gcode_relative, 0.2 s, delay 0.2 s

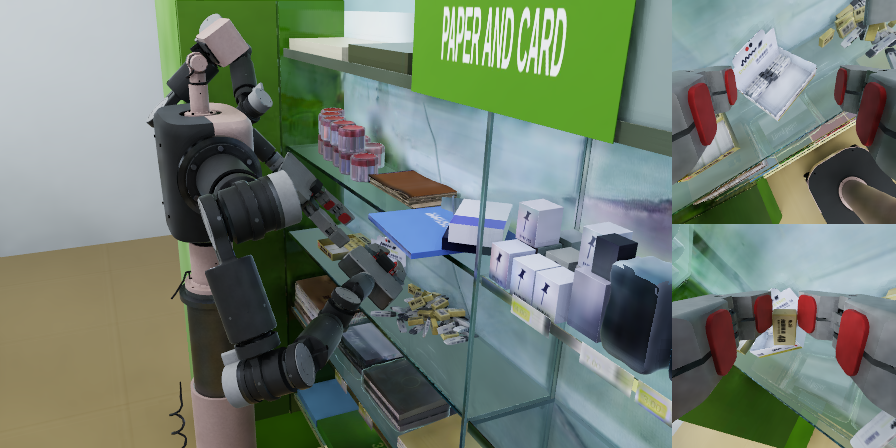R 450 -44 115, 62 75 -21, 49 -58 -65, 25. L 397 121 147, 65 -24 -72, -51 -84 -18, 106. Camera -225 -1331 744, 35 87 -34, 93 -38 0

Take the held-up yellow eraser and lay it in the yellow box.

T1 G91 G1 X0.0 Y0.0 Z0.0 A0.0 B0.0 C0.0 S24.6
T2 G91 G1 X-1.8 Y-42.7 Z-14.9 A-2.7 B-0.8 C-3.3 S106.0
